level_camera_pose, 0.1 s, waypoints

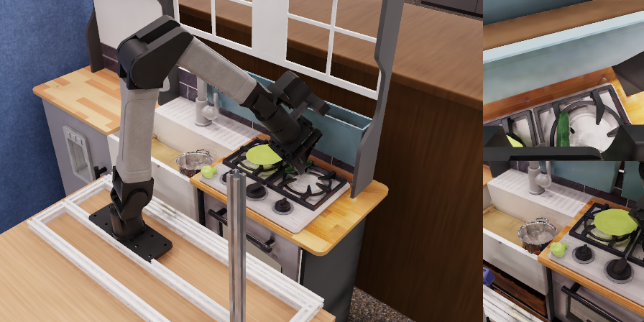R 122 729 1007, 52 79 32, 52 1 -85, 43. Camera 762, 0 58 82, 100 0 0
R531682502552579532552501415043

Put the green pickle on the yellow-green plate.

R532682502554577532550501414045
